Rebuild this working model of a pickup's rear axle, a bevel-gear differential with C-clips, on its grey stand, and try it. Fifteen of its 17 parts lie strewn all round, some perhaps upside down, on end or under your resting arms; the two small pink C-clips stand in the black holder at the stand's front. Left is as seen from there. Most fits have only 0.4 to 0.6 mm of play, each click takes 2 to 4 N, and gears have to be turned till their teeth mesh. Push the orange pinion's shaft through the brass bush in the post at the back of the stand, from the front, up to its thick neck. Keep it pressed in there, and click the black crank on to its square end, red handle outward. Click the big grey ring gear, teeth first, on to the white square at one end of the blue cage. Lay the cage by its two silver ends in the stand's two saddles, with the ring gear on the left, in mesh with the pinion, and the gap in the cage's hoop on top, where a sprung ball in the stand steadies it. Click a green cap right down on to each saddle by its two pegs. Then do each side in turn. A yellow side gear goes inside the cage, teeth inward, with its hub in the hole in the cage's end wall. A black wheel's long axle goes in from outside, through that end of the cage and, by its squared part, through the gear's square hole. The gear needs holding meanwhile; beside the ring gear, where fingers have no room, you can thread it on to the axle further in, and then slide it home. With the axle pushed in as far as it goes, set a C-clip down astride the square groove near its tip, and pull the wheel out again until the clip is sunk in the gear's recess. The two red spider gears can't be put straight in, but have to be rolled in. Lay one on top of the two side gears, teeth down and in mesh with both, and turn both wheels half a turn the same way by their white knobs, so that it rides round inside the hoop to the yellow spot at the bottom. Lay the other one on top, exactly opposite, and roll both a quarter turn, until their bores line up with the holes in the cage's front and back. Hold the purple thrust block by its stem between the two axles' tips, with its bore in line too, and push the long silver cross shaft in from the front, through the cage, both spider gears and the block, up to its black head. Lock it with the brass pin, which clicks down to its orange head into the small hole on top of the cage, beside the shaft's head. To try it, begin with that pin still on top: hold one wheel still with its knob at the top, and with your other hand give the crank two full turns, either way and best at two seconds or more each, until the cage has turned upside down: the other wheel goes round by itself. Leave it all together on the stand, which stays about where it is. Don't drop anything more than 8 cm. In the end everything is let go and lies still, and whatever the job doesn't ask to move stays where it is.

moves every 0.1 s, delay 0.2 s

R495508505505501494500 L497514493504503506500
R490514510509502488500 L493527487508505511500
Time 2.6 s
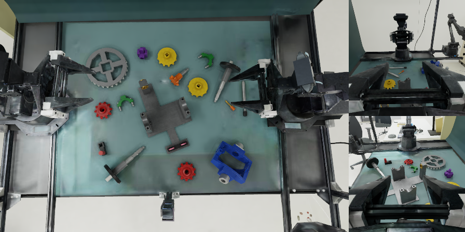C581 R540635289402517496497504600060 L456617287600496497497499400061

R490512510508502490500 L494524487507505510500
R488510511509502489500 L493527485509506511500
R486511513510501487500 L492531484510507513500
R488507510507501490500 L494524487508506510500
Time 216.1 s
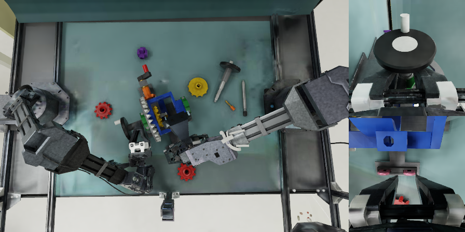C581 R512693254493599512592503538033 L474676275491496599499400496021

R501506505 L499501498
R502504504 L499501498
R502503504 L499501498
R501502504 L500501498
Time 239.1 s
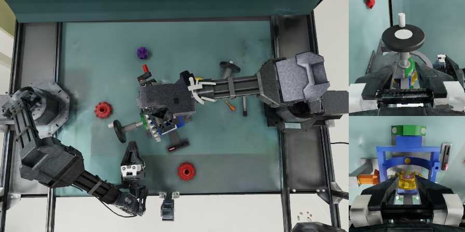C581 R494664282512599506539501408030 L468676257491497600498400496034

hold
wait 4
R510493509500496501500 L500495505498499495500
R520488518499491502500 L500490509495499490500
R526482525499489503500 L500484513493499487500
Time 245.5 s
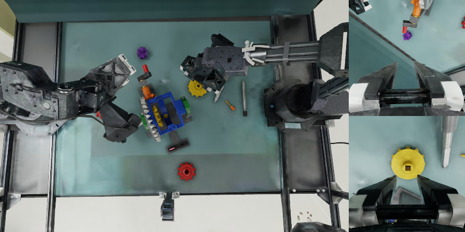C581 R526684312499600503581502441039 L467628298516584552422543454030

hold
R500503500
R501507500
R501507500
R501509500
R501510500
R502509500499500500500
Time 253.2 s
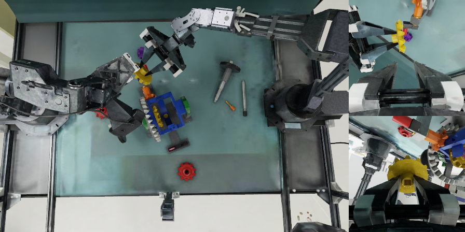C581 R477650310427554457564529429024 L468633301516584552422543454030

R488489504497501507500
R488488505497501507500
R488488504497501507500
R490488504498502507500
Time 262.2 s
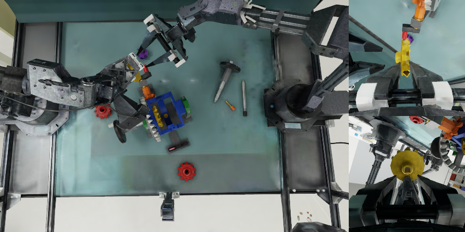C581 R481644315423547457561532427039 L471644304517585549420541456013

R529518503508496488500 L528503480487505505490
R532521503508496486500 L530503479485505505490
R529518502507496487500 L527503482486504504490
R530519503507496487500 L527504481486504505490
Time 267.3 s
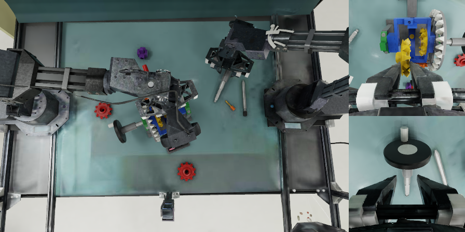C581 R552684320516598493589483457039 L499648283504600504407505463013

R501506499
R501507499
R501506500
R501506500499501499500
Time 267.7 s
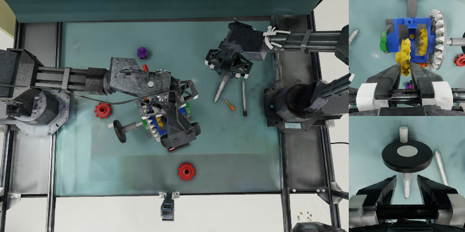C581 R552687320517598493588482457039 L499648283504600504407505463013

R501508499
R501507499
R501507499
R501507499
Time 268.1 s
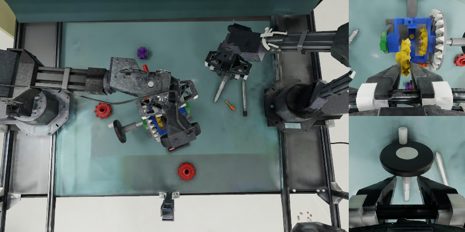C581 R553689320518598492588480457039 L499649283504600504407505463013

R501507499500501499500
R501507499
R502508499
R501507499
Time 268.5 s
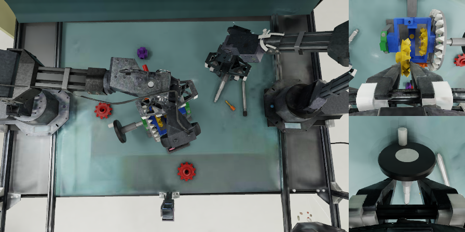C581 R553692319519598492588480456039 L499649283504600504407505463013

R500504500
hold
hold
hold
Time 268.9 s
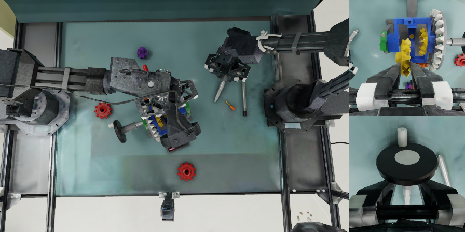C581 R553693319519598492588480456039 L499649283504600504407505463013

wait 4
R500500500499500500495
R501500500499500499495
R501500500499500499494
R500499501500500500494
R499499501500500500494
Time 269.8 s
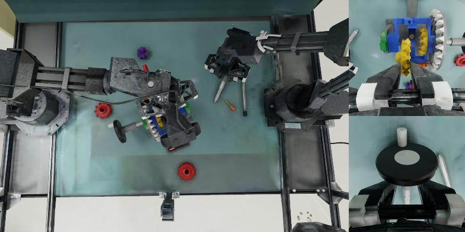C581 R554694319519598491587479456033 L499649283504600504407505463013

R499499501500500501494
R499499501500500501494
R499499501500500500494
R499499501500500500494
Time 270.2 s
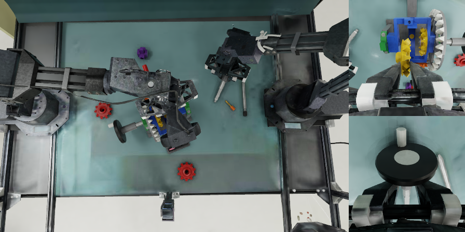C581 R554693319519598491587479456025 L499649283504600504407505463013

R499499501500500501494
R499499501500500501495
R499499501500501501495
R499499501500500500507
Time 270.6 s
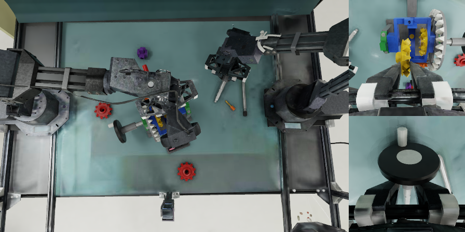C581 R554693319519598491587478456023 L499649283504600504407505463013

hold
hold
hold
hold
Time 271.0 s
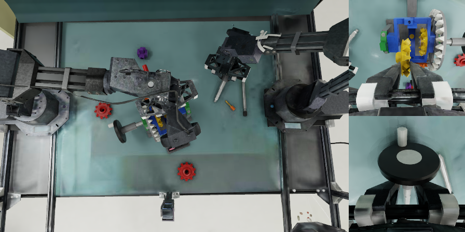C581 R553693319519598491587479456023 L499649283504600504407505463013

R500486499498502498500
R499471497495504496500
R498472494491506494500
R497481493489508493500
R497490491486509491500
R497494490485510489500
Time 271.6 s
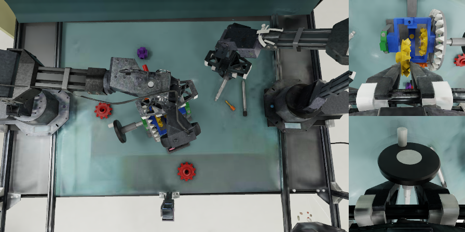C581 R553685318524595481583469453023 L499649283504600504407505463013

R496495489483511488500
R496495488483512488500
R496495488483512488500
R496494488483512488500
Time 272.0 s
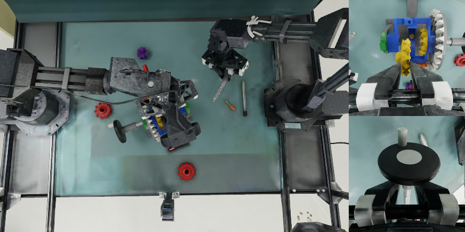C581 R552683315533586460572450452023 L499649283504600504407505463013

R496494488483512488500
R496494488483512487500
R496494488483512487500
R496493488482512487500
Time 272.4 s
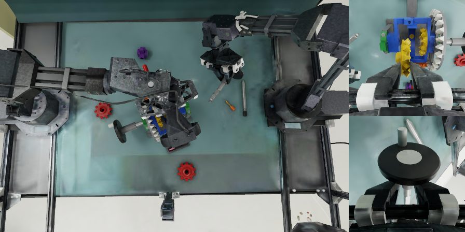C581 R550682310537569438555429455023 L499649283504600504407505463013

R496493488482512488500
R495492489482512487500
R495492489482512487500
R495492489483512487500
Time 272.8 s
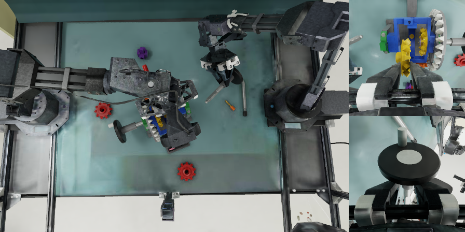C581 R549680307536549420538415465023 L499649283504600504407505463013

R495492488483511488500
R495492488482511487500
R495491489482512487500
R495491489482512487500
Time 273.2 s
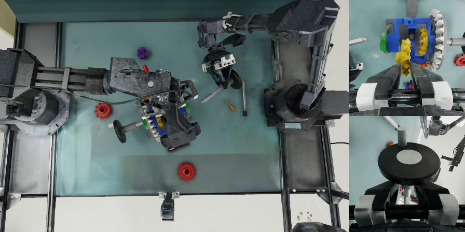C581 R547678304531530410524406477023 L499649283504600504407505463013

R496492489482511487500
R497493489483510487500
R495495489487508490500
R495497491490505493500
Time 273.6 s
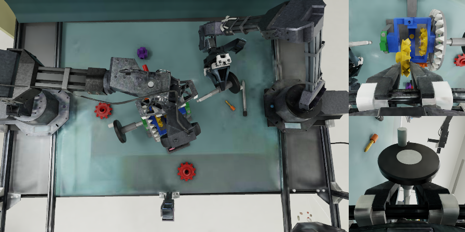C581 R545676301521509403509401492023 L499649283504600504407505463013

R495499492492504494500
R495500492493503494500
R495500491494503495500
R495500491494502495500
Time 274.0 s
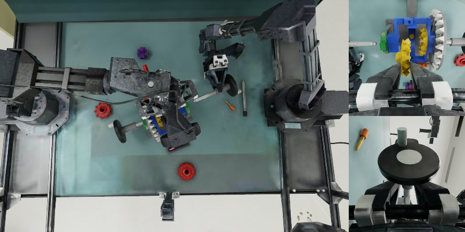C581 R542676300515500401504400500023 L499649283504600504407505463013

R496499491495501496500
R499498493496500496500
R500497494497500497500
R500497495498500497500
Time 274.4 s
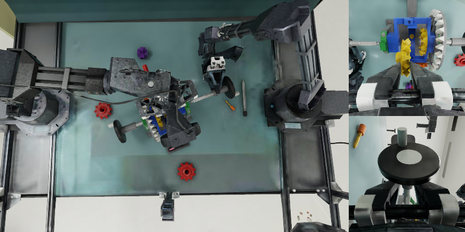C581 R541677298513497401502400503023 L499649283504600504407505463013

R501497495498500497500
R501497495498499497500
R501497496
R501498498
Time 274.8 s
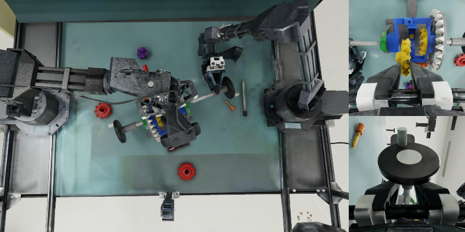C581 R541677298513496401501400504023 L499649283504600504407505463013

hold
hold
hold
hold
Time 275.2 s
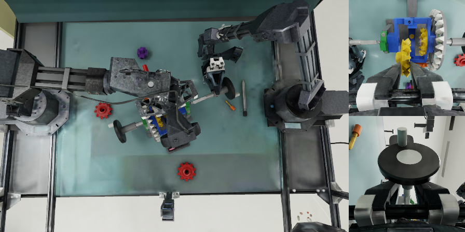C581 R541676297513495401500400505023 L499648283504600506407506463013

R499499499498500500500 L501507498507500501490
R498499499497500499500 L501513498514501503490
R497499498495500499500 L502521494515501504490
R497498498495500499500 L501527492513502505490
R497498499497500500500 L501530495508501503490
R498500500 L501532498504501502490
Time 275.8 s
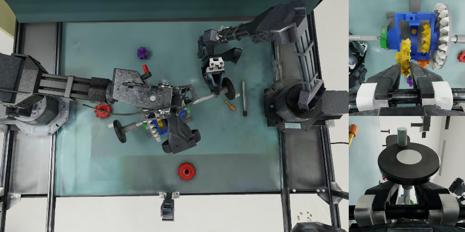C581 R541676297513489401498401510023 L499652283502598519407509465013

L501531500
L501529499
L500525499
L500522499
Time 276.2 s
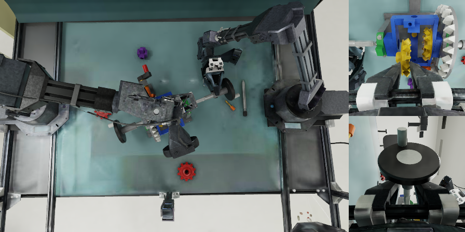C581 R540676296513488402498401511023 L499661282502598522407509465013

L500519499
L500518499
L500517499
L500514499
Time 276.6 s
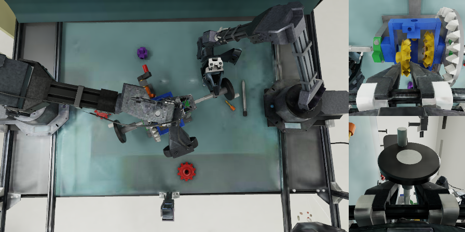C581 R540676297513489402498401511023 L499664282502598522407509465013

L499515499
L499515499
L500515499
L500512499
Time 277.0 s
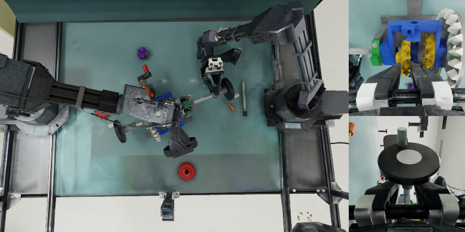C581 R540676296513489402498401511023 L499666283502598522407509465013

L499510499
L499509499
L499508499
L500508499
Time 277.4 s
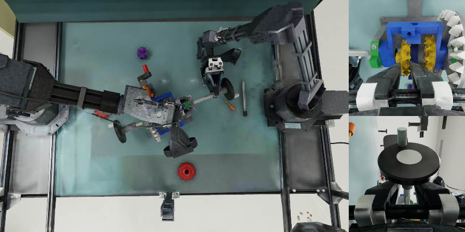C581 R540676296513489402498401511023 L499668283502598522407509465013

L499506499
L499504499
hold
hold
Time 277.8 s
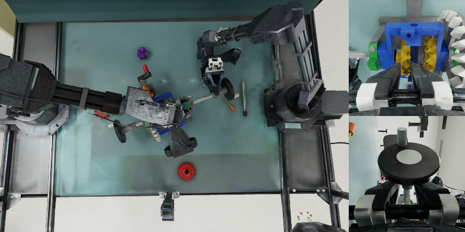C581 R540676296513489402498401511023 L499669283500597523407508465013

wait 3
R497500499
R494500498499500500500
R492500497
R492501497498499498500
R495501498
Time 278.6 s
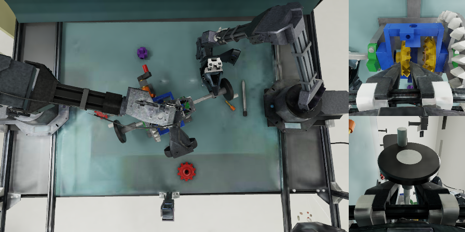C581 R539676296513488402499401512023 L499669282500597523407508465013

R495500498
R495500498
R494500498
R494500498
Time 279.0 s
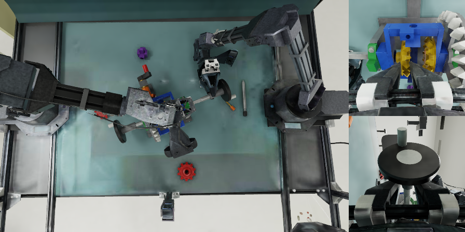C581 R537676295514487402498401513023 L499669282500597523407508465013

R495500498
R498499498
hold
hold
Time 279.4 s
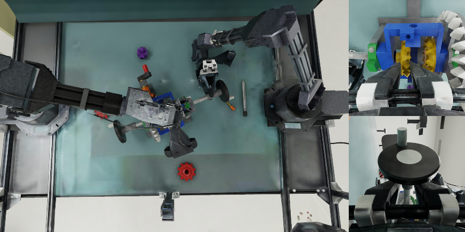C581 R536676295514487402498401513023 L499669282500597523407508465013

hold
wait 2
R497499499
R496500498
R494500498
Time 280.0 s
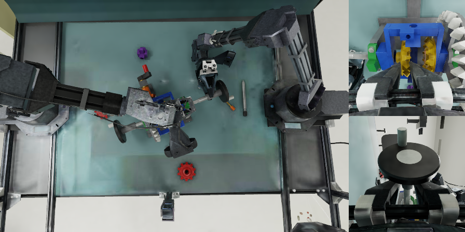C581 R535676294513487402497401513023 L499669282500597523407508465013

R493500498
R494500499
R497500500
hold
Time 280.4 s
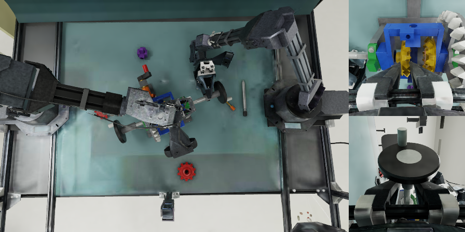C581 R533676294514487402497401513023 L499669282500597523407508465013

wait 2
L501501499
hold
L501501499
L502503498
L502501499
hold
L502499500
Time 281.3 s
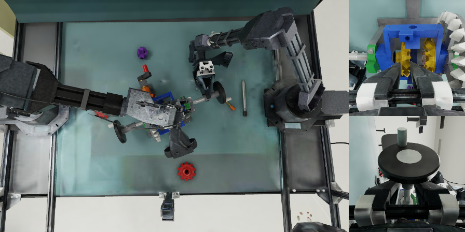C581 R533676294514487402497401513023 L499670282500597523406508466013

L502499500
L502499500
L502499500
L502498500
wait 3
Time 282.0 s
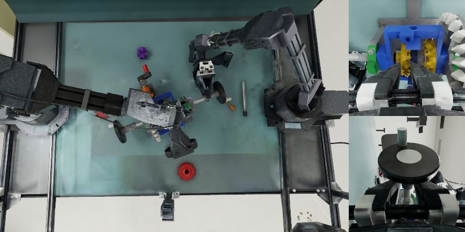C581 R533676294514487402497401513023 L500670282500597523407508465013

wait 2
L500499501
L501499502
L502499502
L503500503
L504501504
L503501504
L504501504
L506500505
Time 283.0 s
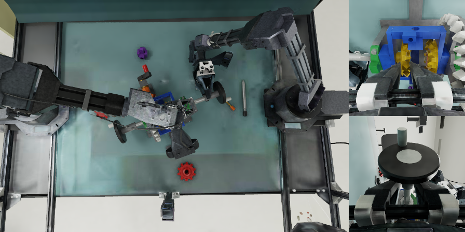C581 R533676294514487402497401513023 L501670282500597523407508465013

L500500500
L500500500
hold
hold
